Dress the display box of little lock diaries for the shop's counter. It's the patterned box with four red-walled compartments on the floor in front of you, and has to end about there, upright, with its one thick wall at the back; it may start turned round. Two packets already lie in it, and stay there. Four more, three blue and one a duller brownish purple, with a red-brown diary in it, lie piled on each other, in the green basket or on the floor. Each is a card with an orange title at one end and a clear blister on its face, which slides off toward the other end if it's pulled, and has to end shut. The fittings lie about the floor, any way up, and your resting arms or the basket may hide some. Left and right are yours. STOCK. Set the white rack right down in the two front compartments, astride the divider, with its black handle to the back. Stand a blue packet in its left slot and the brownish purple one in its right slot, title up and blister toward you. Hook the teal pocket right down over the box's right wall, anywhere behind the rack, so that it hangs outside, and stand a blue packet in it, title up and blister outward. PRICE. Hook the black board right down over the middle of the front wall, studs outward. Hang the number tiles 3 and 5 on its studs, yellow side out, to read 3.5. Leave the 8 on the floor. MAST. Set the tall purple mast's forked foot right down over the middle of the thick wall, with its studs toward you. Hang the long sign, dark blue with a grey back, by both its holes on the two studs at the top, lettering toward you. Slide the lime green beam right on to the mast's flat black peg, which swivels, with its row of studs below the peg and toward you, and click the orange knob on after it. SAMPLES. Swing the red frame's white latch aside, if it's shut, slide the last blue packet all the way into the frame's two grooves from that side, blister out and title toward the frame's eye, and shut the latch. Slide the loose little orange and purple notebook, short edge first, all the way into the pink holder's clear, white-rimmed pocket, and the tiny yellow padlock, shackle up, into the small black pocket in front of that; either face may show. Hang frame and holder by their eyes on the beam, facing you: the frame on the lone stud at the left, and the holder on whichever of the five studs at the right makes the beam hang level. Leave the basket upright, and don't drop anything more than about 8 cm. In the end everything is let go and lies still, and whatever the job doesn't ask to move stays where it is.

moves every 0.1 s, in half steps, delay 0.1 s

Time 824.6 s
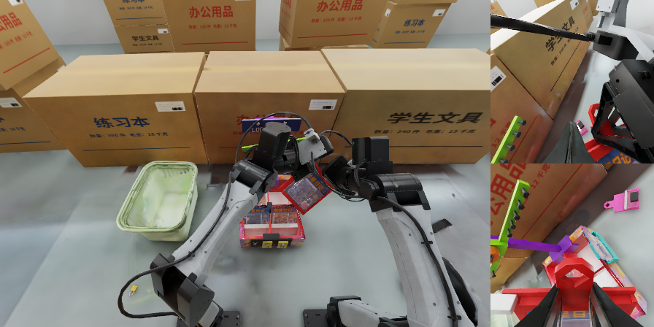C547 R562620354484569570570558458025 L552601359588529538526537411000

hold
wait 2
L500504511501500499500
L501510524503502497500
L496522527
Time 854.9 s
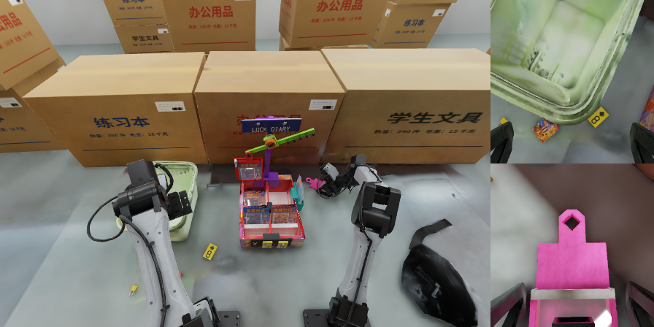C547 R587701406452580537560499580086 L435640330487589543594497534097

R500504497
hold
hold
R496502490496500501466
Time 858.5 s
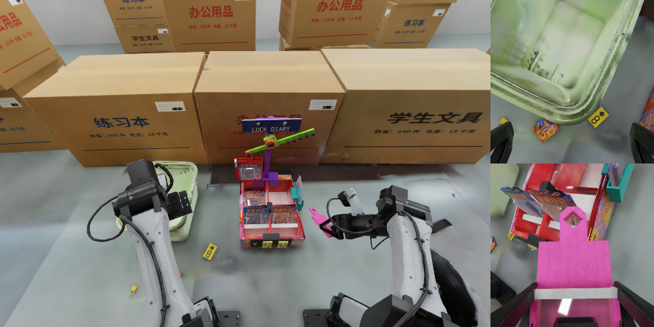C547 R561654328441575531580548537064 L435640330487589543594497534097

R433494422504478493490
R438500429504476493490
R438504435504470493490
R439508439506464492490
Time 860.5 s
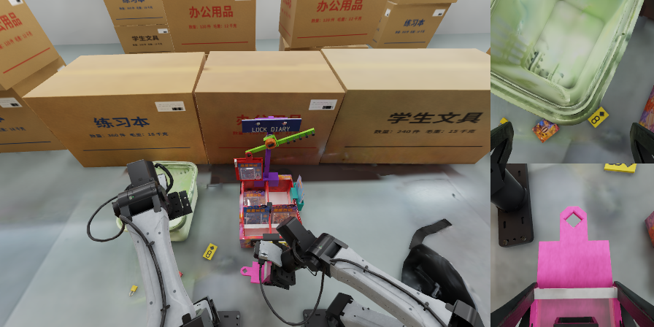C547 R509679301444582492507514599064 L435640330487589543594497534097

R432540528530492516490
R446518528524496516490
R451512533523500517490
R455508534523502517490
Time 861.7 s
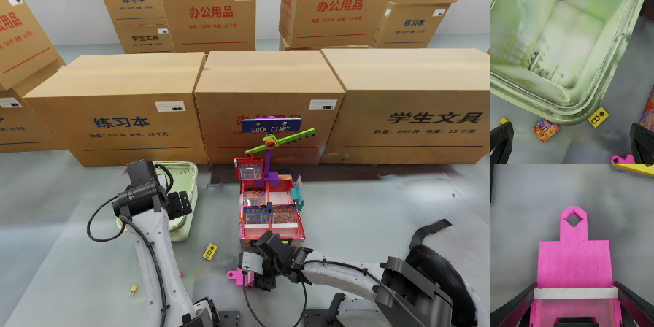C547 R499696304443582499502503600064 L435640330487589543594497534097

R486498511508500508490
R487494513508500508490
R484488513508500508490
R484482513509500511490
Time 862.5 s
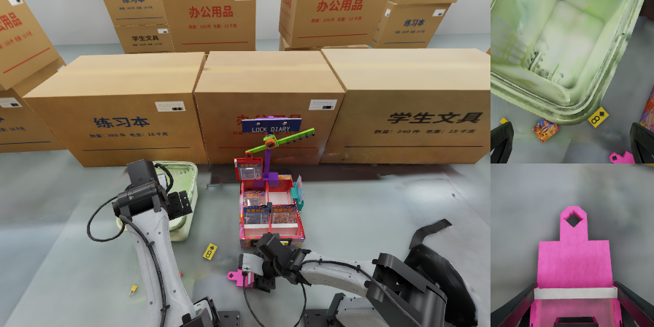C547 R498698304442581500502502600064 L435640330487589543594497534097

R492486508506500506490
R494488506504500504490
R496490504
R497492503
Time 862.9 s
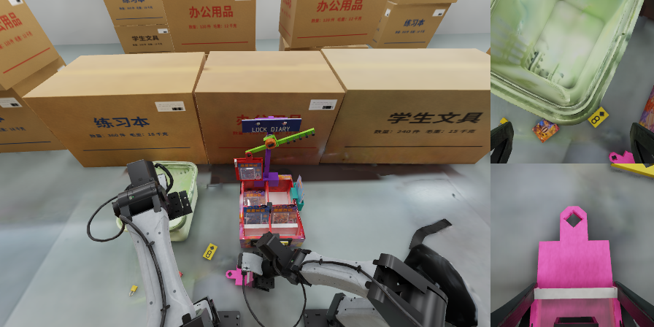C547 R497697305440580501503500600064 L435640330487589543594497534097

hold
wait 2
R497504503501500501490
R494508506501500504490
R494510506
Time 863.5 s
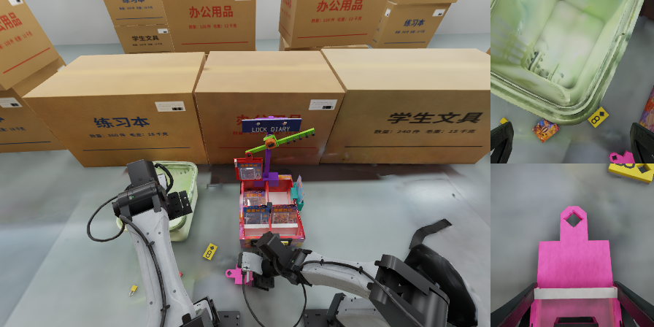C547 R497696305439579503503499600064 L435640330487589543594497534097

R499518501
R504526496
R506530494
R506526494
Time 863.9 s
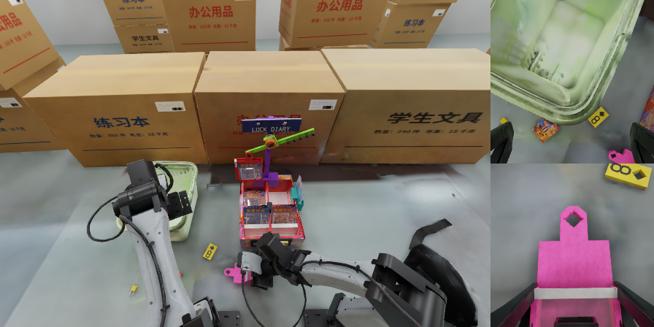C547 R496698306438578503503498600064 L435640330487589543594497534097

R504524496
R503522497
R506526494496500496490
R507530493494500494490
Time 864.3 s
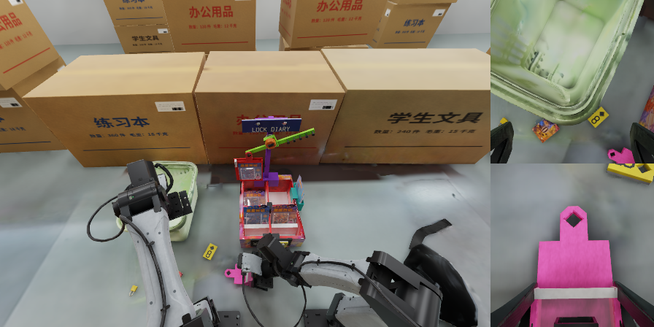C547 R496700306438578503503498600064 L435640330487589543594497534097

R507524493494500494490
R507520496496500496490
R507516496
R507514496
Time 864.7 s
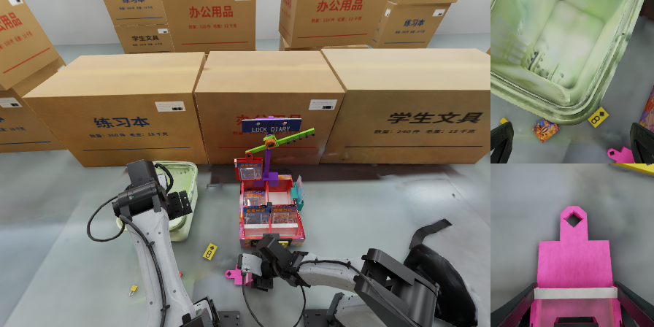C547 R496701306438579503503498600064 L435640330487589543594497534097

R508516494
R508516494
R506514494
R506512494
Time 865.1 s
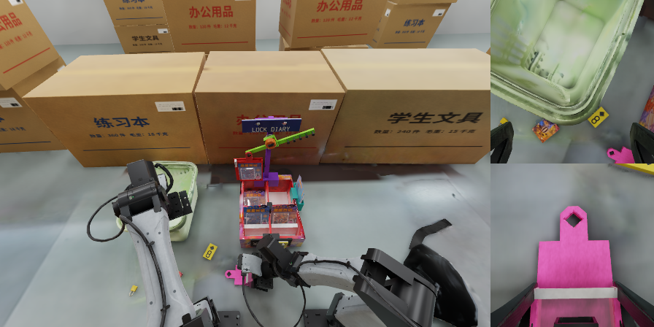C547 R496701306438578503502498600064 L435640330487589543594497534097

R500500500500500500490
R500500500
hold
hold
R511508491494500494514
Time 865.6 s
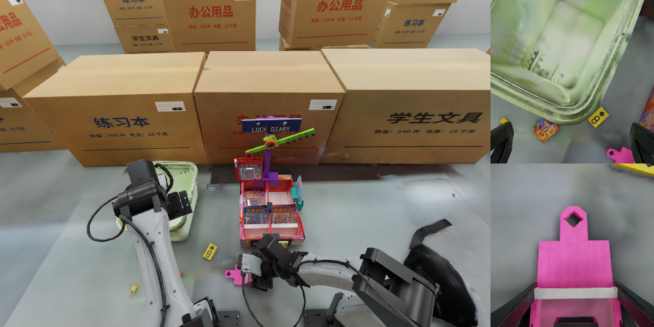C547 R496701306438578503502499600064 L435640330487589543594497534097

R520516483490498490511
R531498483492498492508
R541476487492500494500
R542456494497500497500
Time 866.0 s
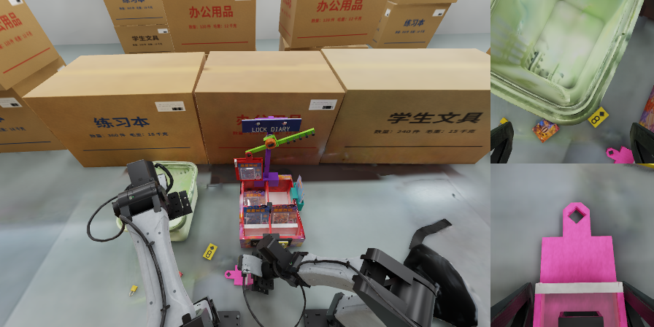C547 R499701305440580501503501600074 L435640330487589543594497534097

R535446501501498504500
R524458496
R516470496500496503500
R507478493
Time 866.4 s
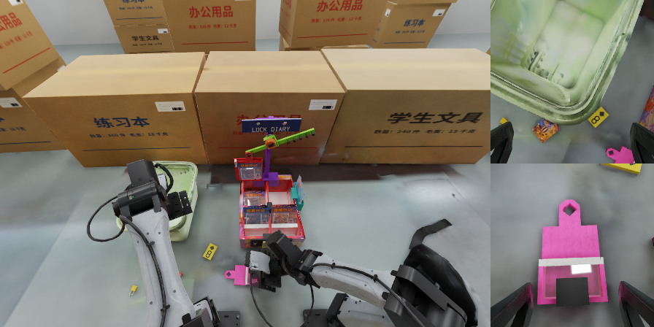C547 R503695305439579503504499600074 L435640330487589543594497534097

R500478497
R499482499
R497482500
R496480501
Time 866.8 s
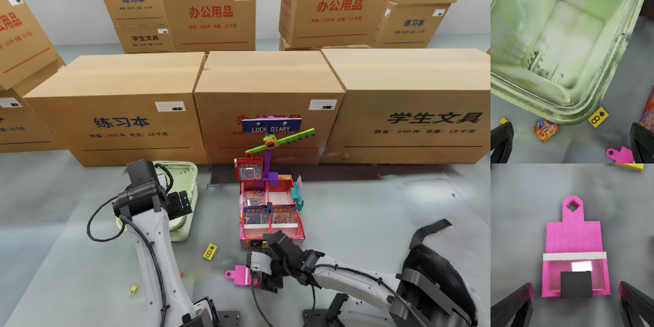C547 R504695305439579503503499600074 L435640330487589543594497534097

R496480501
R494482503
R494486503
R497492500
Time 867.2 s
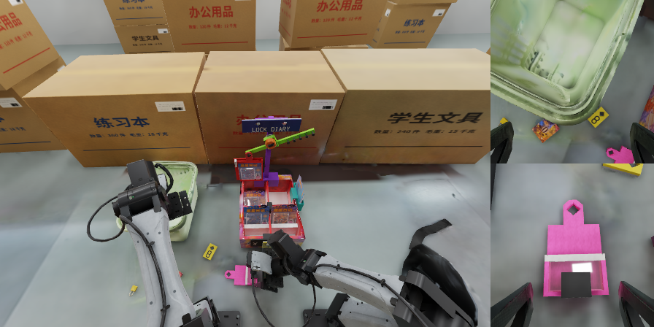C547 R504693305438578502503499600074 L435640330487589543594497534097

hold
hold
hold
hold
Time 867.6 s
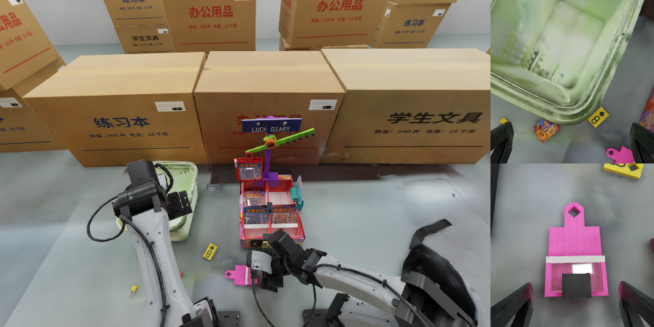C547 R504693305438578502502499600074 L435640330487589543594497534097

hold
R524484493493510499500 L503510477501512501495
R548468483484518499500 L506518455503524506495
R561460476480524497500 L511522441504532507500
R566464473475528494508 L514530441503538508492
R569474470470532490508 L510542445500542511492
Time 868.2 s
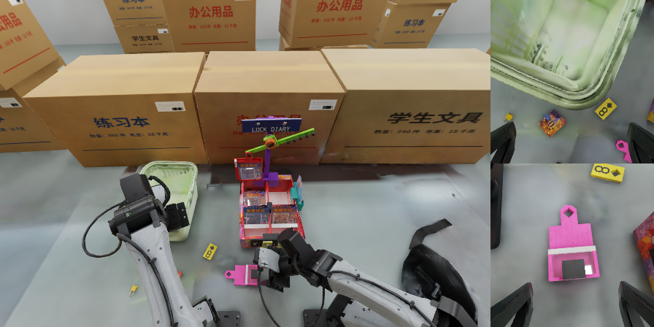C547 R510684304436576507512501599077 L434643321487589544596500527090

R571478472469534489505 L506554449496544510500
R568478477470534490505 L500562455492542511493
R562478483473534490505 L494562460490542510494
R561478487476534490500 L493566462489540511500
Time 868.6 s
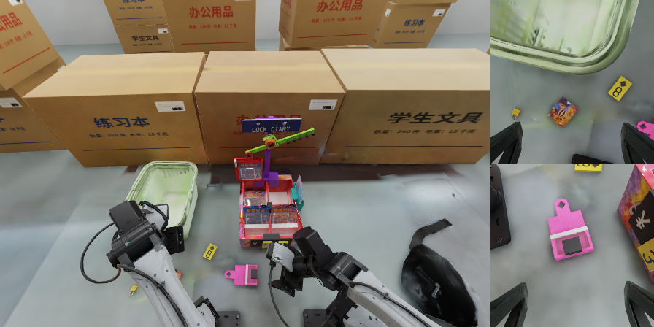C547 R520678304438578512529509595086 L433653311490591540599506513080

R542488486480524492500 L494546477492534508500
R540486494483524492500 L493548479492534506500
R540482500484528493500 L487554479490534504500
R544472510489534494500 L483574469486534503500
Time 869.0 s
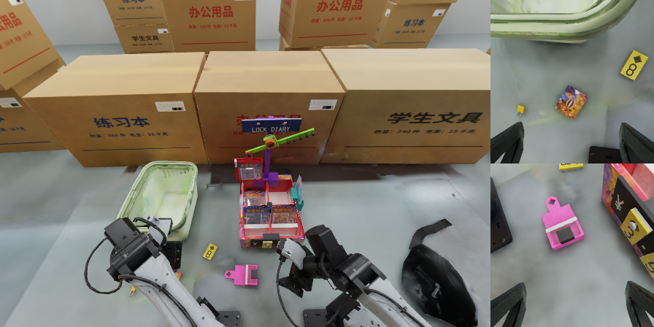C547 R527672304441579516542513590086 L431662306491593535600509500080

R535480507492526494500 L491556480490530501500
R538480510490528493507 L490556484490534499500
R545476514492532492507 L486562483487538496500
R547474518492534492500 L487568479484536493500
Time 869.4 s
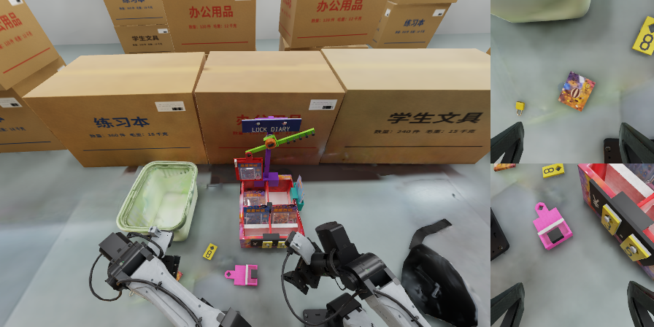C547 R532666307443579523554514583092 L428671301494596528599510487080

R552470524492540492500 L487574479484542490500
R561466527490544490500 L484578479484548487500
R548480520490536490500 L490556484489540492500
R551480523490536490505 L489554486490542490500
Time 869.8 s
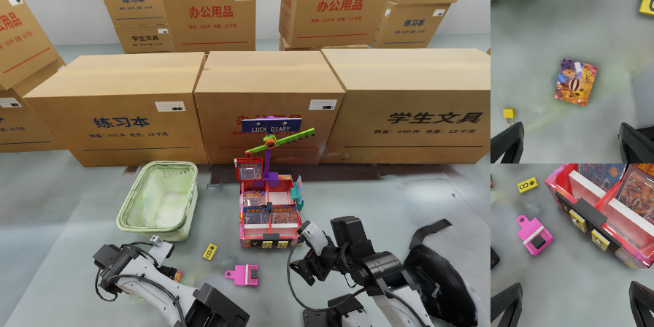C547 R540658312450579535570513570092 L425683298506598519595501469080

R557480523487540490505 L486552486490546490500
R551482523490536490500 L490544487490536490500
R552478527490536490500 L500530492493526493500
R558478527489538489500 L507510496497514497500
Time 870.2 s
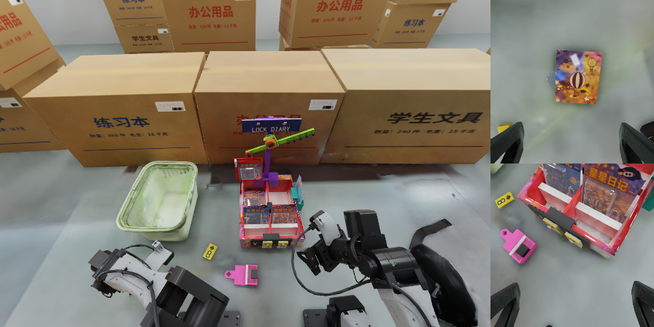C547 R547652315458581541580512558097 L422690297511598514589497454080

R554482525487536490500 L513506496499508496500
R558480527489536489500 L516506496499504493500
R564480527487540490500 L517506494497504492500
R558484524490536490500 L517504494497502492500
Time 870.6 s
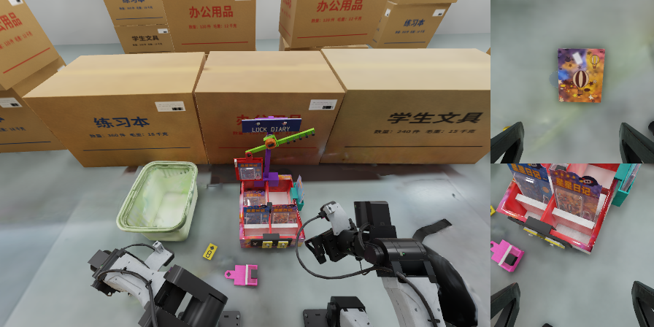C547 R555646320469583545590511542097 L422690298510599514587498451080

R561482527490538490500 L516504496499502493500
R567482527487540490500 L513504496499500493500
R562482525487536490500 L508502497
R567482527487538490500 L506500500
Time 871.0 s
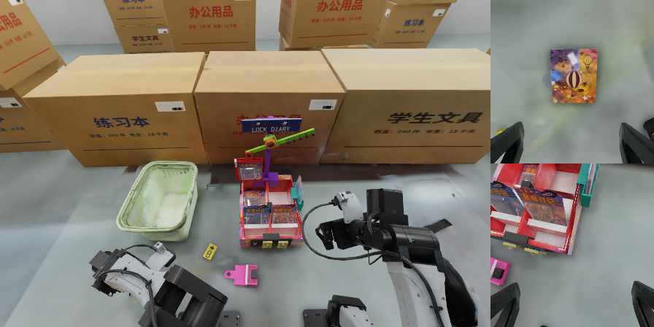C547 R564641325480585548597509525097 L424690297512598512587495450080

R571486525487540490500 L501500501
R565488520489538492500
R569486524489540492500
R574484523489542492500
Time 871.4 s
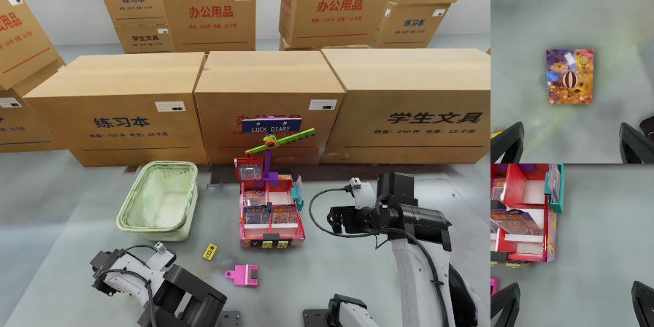C547 R573637330490588547599507508097 L424691297513598512587494450080

R564488521489536492500
R564492518490536493500
R561496515489536494500
R564494515492536494500
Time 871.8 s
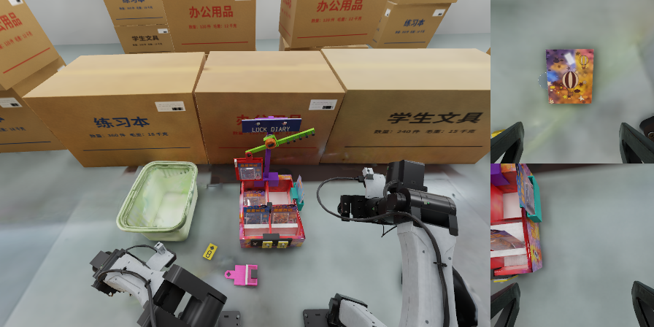C547 R583633334500589546600504491097 L424691297513598512587494450080

R548500511492528494500
R541504507492524494500
R537504506492522497500
R540504506493524496500
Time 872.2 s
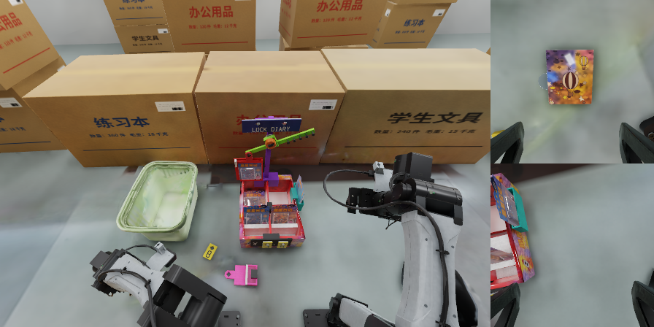C547 R588632336506589544598503481097 L424691297514598512587494450080

R537506506493522496500
R533508504493520496500
R531506506493518496500
R531506506493516496500
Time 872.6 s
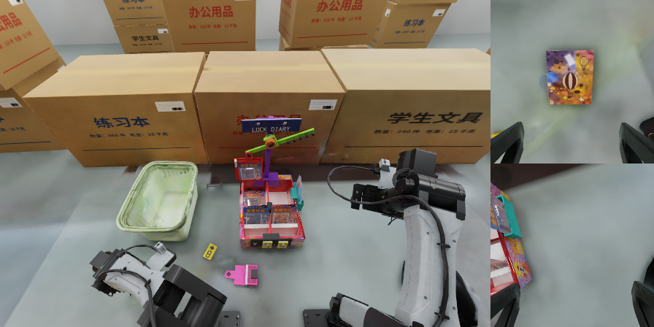C547 R591631336509590543597503474097 L424691297514598512587494450080

R531506506493516496500
R525506503494514497500
R520508500494512497500
R517508500494510497500
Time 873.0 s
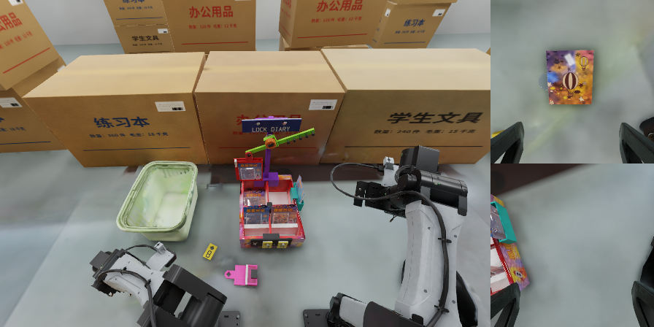C547 R594631337511590543596502471097 L424691297514598512587494450080

R516510501494510497500
R516510501494508497500
R516510501494508497500
R513508501494506497500
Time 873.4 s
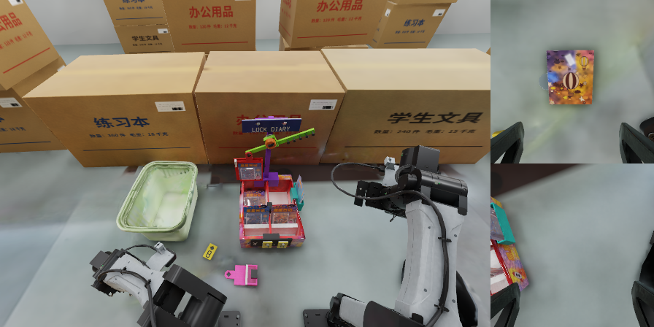C547 R595631337512590541595501469097 L424690297513598513587494450080

R508506500
R504502499
hold
hold
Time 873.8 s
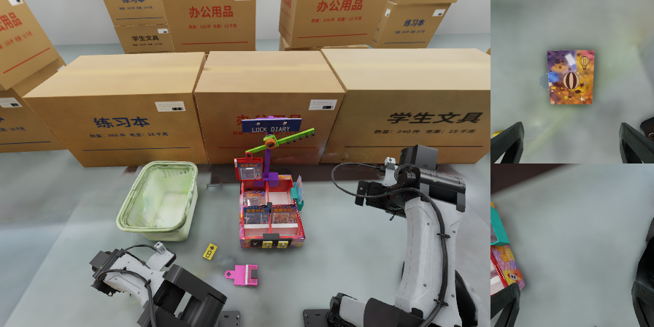C547 R596632337514591539594500467097 L424690297513598513587495450080

hold
hold
L497524506500500503495
L494542511501500504495
L494548511
